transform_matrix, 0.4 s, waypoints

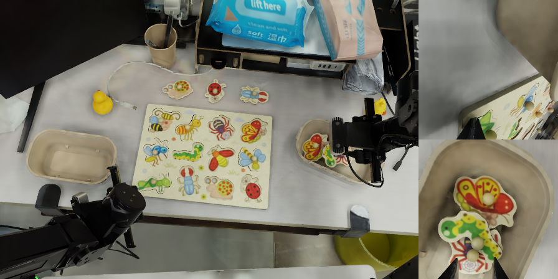R 339 -303 61, 17 34 -93, 98 2 18, 24. L 235 147 19, 63 -14 -76, 78 17 61, 0. Camera -3 -2 850, 40 -1 -91, 3 -100 2
right matrix: -0.081 0.983 0.166 0.339 0.940 0.020 0.340 -0.303 0.330 0.184 -0.926 0.061; gripper: 0.024
left matrix: -0.041 0.777 0.628 0.235 0.976 0.166 -0.142 0.147 -0.215 0.607 -0.765 0.019; gripper: 0.000

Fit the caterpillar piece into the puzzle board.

right matrix: -0.064 0.984 0.165 0.345 0.942 0.005 0.336 -0.296 0.330 0.177 -0.927 0.036; gripper: 0.025
left matrix: -0.042 0.779 0.625 0.236 0.976 0.166 -0.142 0.146 -0.214 0.604 -0.767 0.020
